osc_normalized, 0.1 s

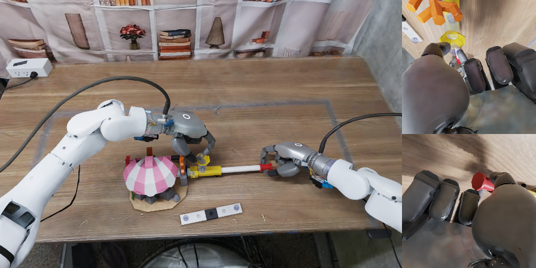R 475 -243 26, -3 51 -86, -100 -1 3, 17, tips -45 -151 231, -44 -177 231, -14 -138 140, 5 -143 133, 21 -150 124. L 478 -46 118, -22 -18 -96, 71 -71 -3, 14, tips -62 156 217, -62 179 218, -32 150 130, -10 154 129, 2 168 110. Camera 34 -9 875, 57 -4 -82, -7 -100 0

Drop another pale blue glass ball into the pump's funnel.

[0.000, 0.000, 0.000, 0.000, 0.000, 0.000, 1.00, 0.000, 0.000, 0.000, 0.000, 0.000, 0.000, 0.000, 0.000, 0.000, 0.000, 0.000, 0.000, 0.000, 0.000, 0.000, 0.000, 0.000, 0.000, 0.000, 0.000, 0.000, 0.27, -0.014, -0.022, 0.010, -0.007, 0.017, 0.006, 0.000, 0.000, 0.000, 0.000, 0.000, 0.000, 0.000, 0.000, 0.000]
